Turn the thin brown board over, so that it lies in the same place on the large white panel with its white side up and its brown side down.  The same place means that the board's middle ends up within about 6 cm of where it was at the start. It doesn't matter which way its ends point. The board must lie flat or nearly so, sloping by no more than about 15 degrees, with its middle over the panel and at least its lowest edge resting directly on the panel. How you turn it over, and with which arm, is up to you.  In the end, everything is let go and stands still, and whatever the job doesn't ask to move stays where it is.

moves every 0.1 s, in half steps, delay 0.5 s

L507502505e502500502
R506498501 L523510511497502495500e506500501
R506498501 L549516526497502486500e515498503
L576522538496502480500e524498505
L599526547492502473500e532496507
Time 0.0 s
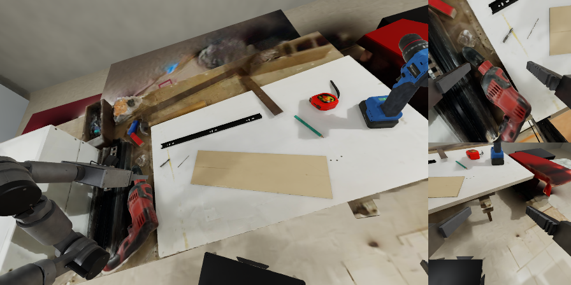C558 R588625237516561578598500480092e577605112 L401624298509595528597498476092e380609245

L616526551491502467500e539494508
L633524552492500463500e543492507
L647524551489498459500e545490506
L652520547486496456500e547488508
L651512542485494454500e548486505
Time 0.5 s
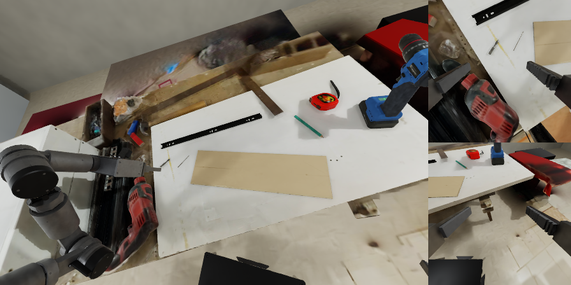C558 R588625237516561577598500480092e577605112 L417628307524594526595483475092e386608246

L652508537483490453500e550484505
L644504531482488455500e548484503
L633500525480486459500e544482504
L617500520479486464500e538482504
L598500515481488470500e533484503
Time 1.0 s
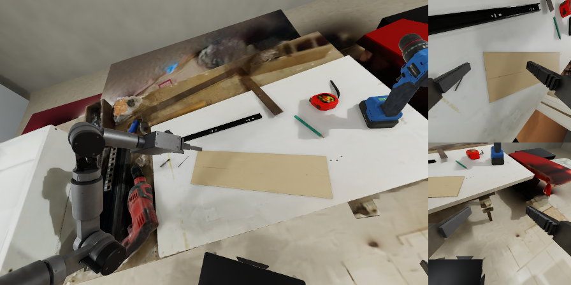C558 R588625237516561577598500480092e577605112 L456632322558579519581445481092e398605248

L576500509484488475500e527488500
L555502506488490482500e518494498
L529506502492494492500e510496500
L508506498e502500500
L499508496
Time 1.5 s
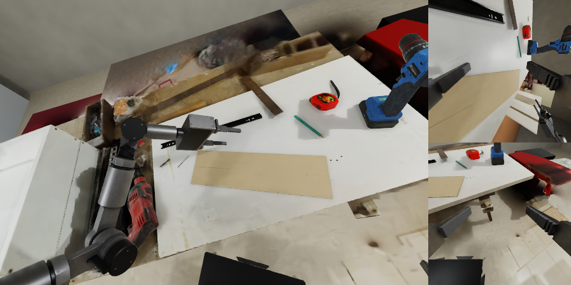C558 R588625237516561577598500480092e577605112 L490632329581556517557418502092e409601249

L497508497
L497506497
L497506497
L497508497
L497508497
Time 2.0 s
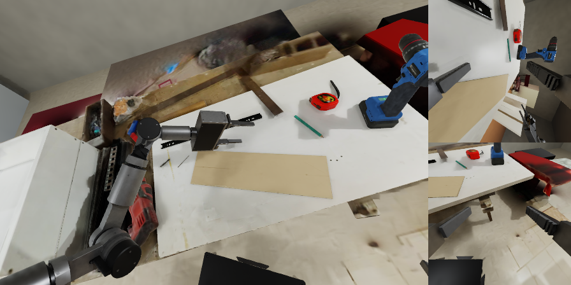C558 R588625237516561577598500480092e576605112 L498631331585550518549413509092e414599249

L497508497
L497508497
L497506497
L495506495
L497508495
L497510497
L497508497
L497506497
R489506498503502505500 L506508490
R479512499505502511500 L517510484
R475516498504502516500 L520512481
R475512499505502513500 L518510481
R475514498505502513495 L520512479
R475514498505502513495 L520512479
R475516498505502513500 L511520485
R475516499505502513500 L501526494
R477514499505504513500 L497524497
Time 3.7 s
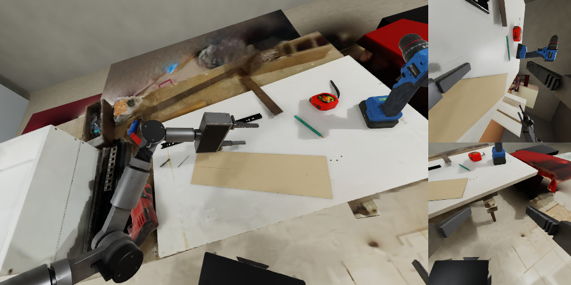C558 R584627237512559580597509478092e573602108 L503631328585549518549413509092e415600247

R477514497505504513500 L497524497
R477514499505502513495 L497520497
R475516499505502513495 L497518497
R475516498505502513495 L495514485
R475516498505502515500 L492510473
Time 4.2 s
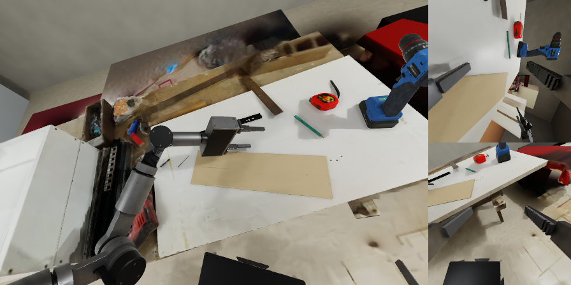C558 R577631237507556582595522477088e569599103 L506634326585549518549413509092e417600245

R477516497505502513500 L493508469
R477516499505502513500e490492492 L493508469
R475514499505502513500e492494494 L492510467
R475514499503502514500 L492512467
R477514499505502513495 L494512466
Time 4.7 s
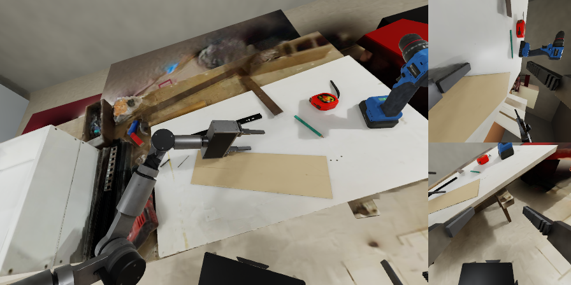C558 R571635237502553585591535476081e567595100 L505637324585549519548413509092e417602243

R477516499505504513495 L494510466
R477516497505502513500 L493508469
R477512497505502513500 L493510469
R477514497505502513500 L492510467
R475514499505502513500 L494510464
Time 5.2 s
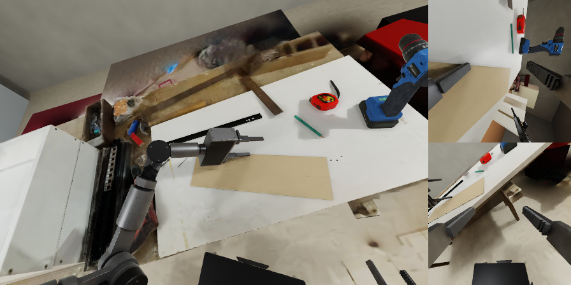C558 R564639236497549587585547477078e567593098 L504636317585549519548413509092e417606236

R475514499505502513495 L492510467
R475514499505502513495 L494510466
R475512499505502513500 L494510466
R475510499505504513500 L495508468
R475512499505502513500 L494508466
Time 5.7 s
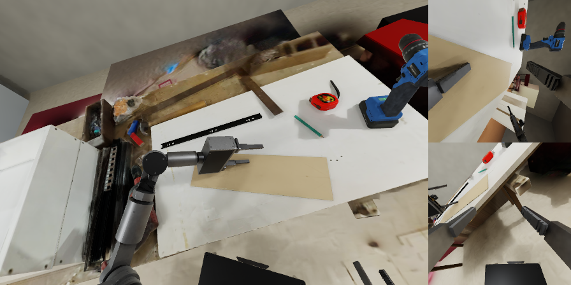C558 R558643236493544589578558477076e571592097 L503636310585549519548413509092e418609229

R477512499505502513500 L492508467
R477512499505502513494 L494510466
R475510498505502515494 L495508468e485512479
R475510499507502515500 L494508466e483514479
R475510499507502513500 L492510467
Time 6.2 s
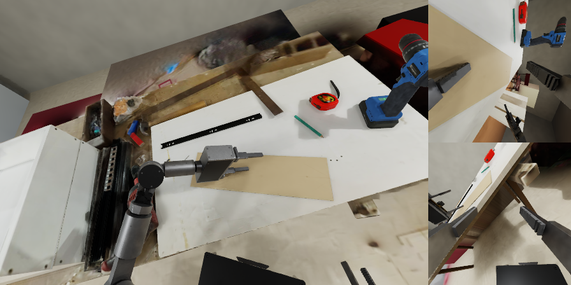C558 R551646235490539592569569478071e576594099 L501636304585549519548413509092e418612222

R475508499505504513500 L494510466
R475508499505504515500 L495508468
R473508500505502515500 L494510464
R473506500505502513500 L494508466
R473506500507502515500 L494508466
